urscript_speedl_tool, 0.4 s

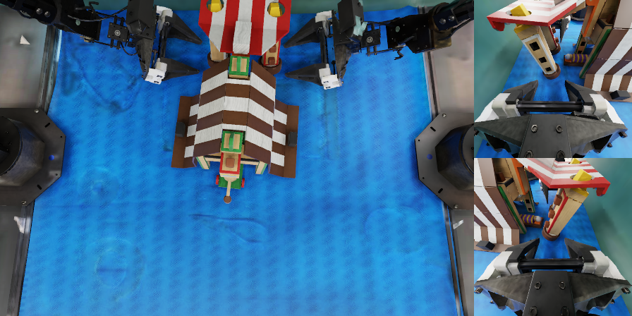R 121 644 352, -92 40 -2, -2 -1 100, 61. L -93 648 363, 91 42 -5, -5 -1 -100, 62. Camera 678, 0 98 20, 100 0 0

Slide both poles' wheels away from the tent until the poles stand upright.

speedl(in_tool([0.000, -0.002, 0.000, 0.00, 0.00, 0.00]), a=5) # right
rq_move(0) # right
speedl(in_tool([0.001, 0.000, 0.001, 0.00, 0.00, 0.00]), a=5) # left
rq_move(0) # left
